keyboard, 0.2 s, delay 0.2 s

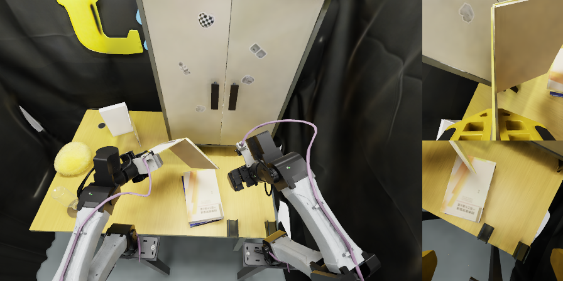R 130 669 335, -20 89 40, 89 -1 45, 94. L -200 685 405, 45 45 77, 43 65 -63, 2. Camera 1123, 1 82 57, 100 -2 0

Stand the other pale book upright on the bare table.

L> a27 f9 w6 k1 q5 l2 x2
